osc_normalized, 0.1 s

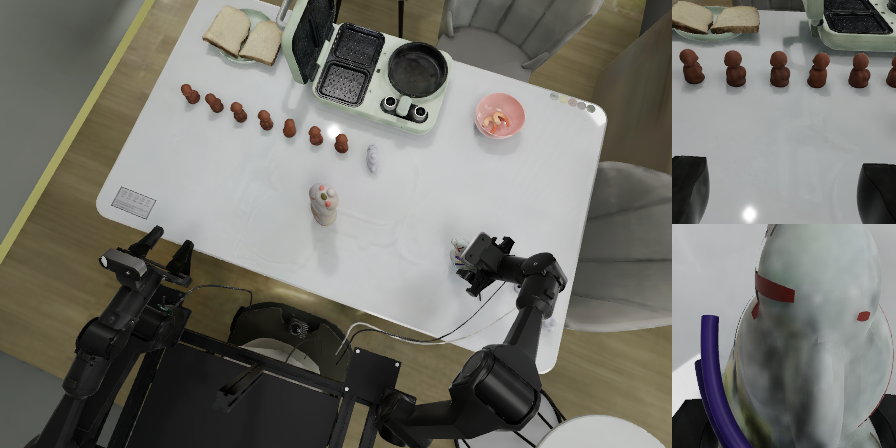R 380 -352 68, 11 32 -94, 95 -31 0, 57. L 181 287 201, 95 -3 -31, -3 -100 0, 55. Camera 177 -74 944, 20 7 -98, 34 -94 0

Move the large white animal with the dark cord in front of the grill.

[0.158, -0.014, 0.023, -0.008, -0.011, -0.152, 0.63, 0.000, 0.000, 0.000, 0.000, 0.000, 0.000, -0.34]
